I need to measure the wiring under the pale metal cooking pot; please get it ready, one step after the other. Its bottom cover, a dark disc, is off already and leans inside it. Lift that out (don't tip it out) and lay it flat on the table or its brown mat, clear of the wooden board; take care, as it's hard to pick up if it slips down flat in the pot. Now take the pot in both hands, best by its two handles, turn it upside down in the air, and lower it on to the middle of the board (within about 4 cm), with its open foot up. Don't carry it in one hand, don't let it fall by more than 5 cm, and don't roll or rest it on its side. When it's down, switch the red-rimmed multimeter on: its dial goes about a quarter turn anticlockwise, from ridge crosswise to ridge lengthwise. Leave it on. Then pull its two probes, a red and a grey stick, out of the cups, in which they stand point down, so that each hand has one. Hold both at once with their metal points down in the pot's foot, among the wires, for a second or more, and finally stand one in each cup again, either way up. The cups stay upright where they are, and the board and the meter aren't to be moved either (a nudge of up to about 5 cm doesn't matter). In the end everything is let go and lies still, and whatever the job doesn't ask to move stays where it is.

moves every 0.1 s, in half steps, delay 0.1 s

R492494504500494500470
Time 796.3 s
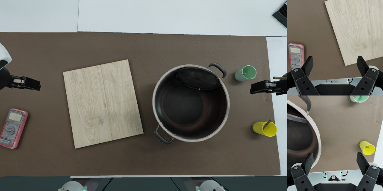C583 R609640268504600495600496493088e601582154 L398638273499600497599500489087e398584157

R484488509498486502470
R469478519496474504472
R459468527494464506490
R441462542492454508500
R430462552492444510500
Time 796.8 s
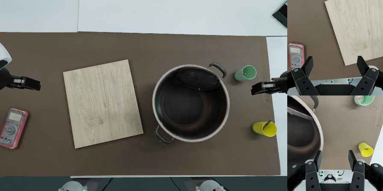C583 R604637269504600494600497509058e600584157 L398638273499600497599500489087e398584157

R414470565490434514500
R405478573491426516500
R399496578489418518500
R395510582489414520500
R397528580491416522500
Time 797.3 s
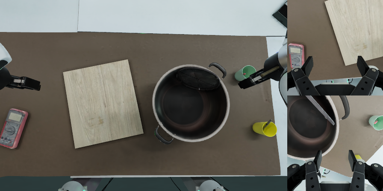C583 R587634278500599489584506553058e597590172 L398638273499600497599500489087e398584157

R401540578493420522500
R412548569495430520500
R422548559495438520500
R436542548497448518500
R445536540499456516500
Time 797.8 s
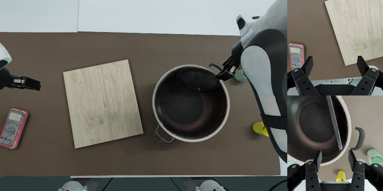C583 R572644290496598483552516584058e593601188 L398638273499600497599500489087e398584157

R459524529498468514500
R467514521498476512500
R479504515498484510500
R484496509500490508500
R488494506500494506500
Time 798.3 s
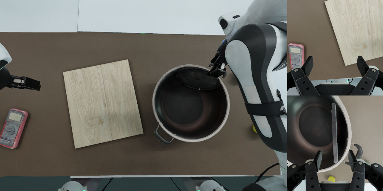C583 R568649293495598482539519590058e592606193 L398638273499600497599500489087e398584157

R490492504500496506500
R490494502500496506500
R490494502500496506500
R492496502498496504500
R496498502
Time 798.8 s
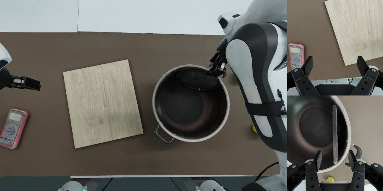C583 R566648293494598482538519591058e592607194 L398638273499600497599500489087e398584157

R498500504
R500502506
hold
hold
hold
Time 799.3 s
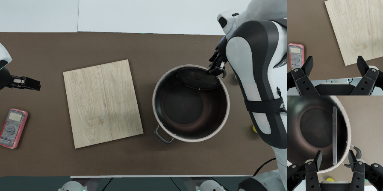C583 R566648294493598481537520591058e591609196 L398638273499600497599500489087e398584157

R500498496
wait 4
R500516494
R498532492
R498548488
R497556482
R499550478
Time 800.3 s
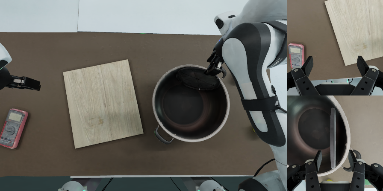C583 R565654295493598481537520591058e592608195 L398638273499600497599500489087e398584157

R501540474
R503522476502500500460
R505508480502500500460
R507500484504500500460
R508496486504500500461
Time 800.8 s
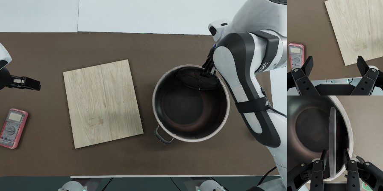C583 R564660293493598481537521591022e592604191 L398638273499600497599500489087e398584157

R506498488502500500478
R506498490502500500486
R506500492502500500489
R504502492500500500489
R504502494500500500489
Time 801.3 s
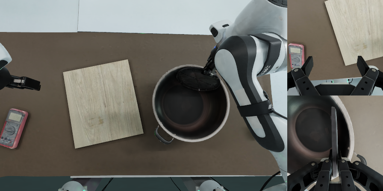C583 R565659293493598482537520591011e592602190 L398638273499600497599500489087e398584157

R502502498
hold
hold
hold
R496484496502500500490
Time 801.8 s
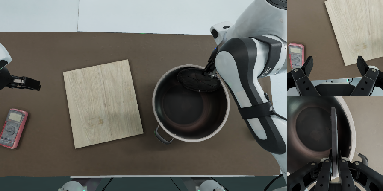C583 R565659292493598482537520591011e593601188 L398638273499600497599500489087e398584157

R494470490504500498490
R489442478508500498490
R487420466510500496490
R484394453514500492490
R482376441516502489490
R484372435516504487490
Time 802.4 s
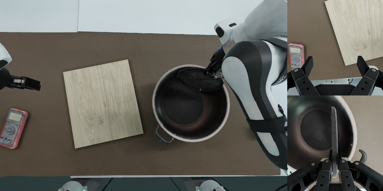C583 R562647289492599488535514593011e593596182 L398638273499600497599500489087e398584157

R488376434515506485490
R494398444513506486490
R498418456510506486490
R503446470508506488490
R505464482504506488490
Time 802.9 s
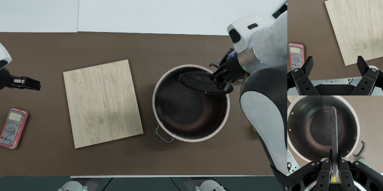C583 R558624278495600498534504594011e592589171 L398638273499600497599500489087e398584157

R508482492502508490490
R508492498500508490490
R508496502500508492490
R508496502500508492490
R508496502500508492490
R508496502500506492490
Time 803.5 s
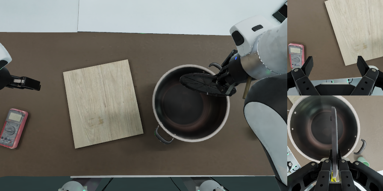C583 R558621276496600499535502594011e592588169 L398638273499600497599500489087e398584157

R506496502500506492490
R502496504
R500496506
R500498508
R500502510
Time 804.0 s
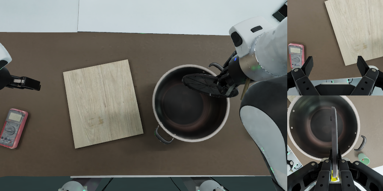C583 R559620275500600499538500593011e592588169 L398638273499600497599500489087e398584157

R500504510
R500506508
R500504504
hold
hold
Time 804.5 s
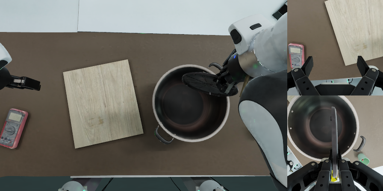C583 R559621277500600499538501593011e591589170 L398638273499600497599500489087e398584157

R500496496
R500498498
R502498498
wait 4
R513496482496498504490
R527494465490500506490
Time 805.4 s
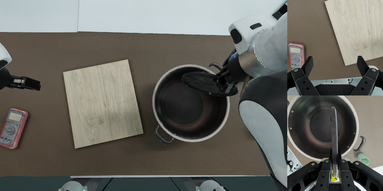C583 R559621276500600499538501593011e591589170 L398638273499600497599500489087e398584157

R550488432480500511490
R565480406473500517490
R586474377467500523490
R599472358461500525490
R605482346457500528490
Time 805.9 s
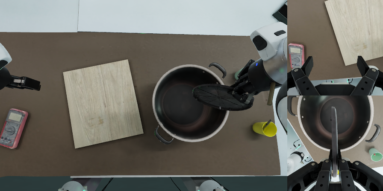C583 R571618264496599483539517590011e595587168 L398638273499600497599500489087e398584157

R605492342455502530490
R599518344453502532490
R595542347449502534490
R585580359449504534490
R575610369449504534490
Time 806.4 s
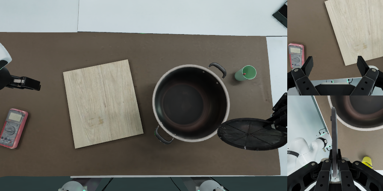C583 R594617237482587454537549579011e602584160 L398638273499600497599500489087e398584157

R556640390451504534490
R541660405455504532490
R525672423459504529490
R518682443465506525490
R517688457467504523490
